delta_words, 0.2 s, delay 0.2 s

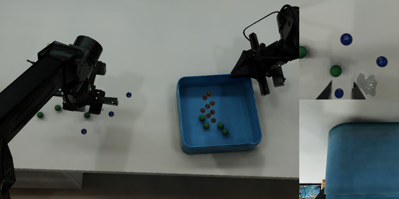R 199 817 429, -66 75 -4, 6 -1 -100, 3. L -173 826 337, 1 100 -1, 98 -1 -17, 22. Camera 872, -2 91 40, 100 2 0

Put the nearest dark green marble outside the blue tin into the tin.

R right 0 close 3 L left 11 down 6 tipleft 1 close 1
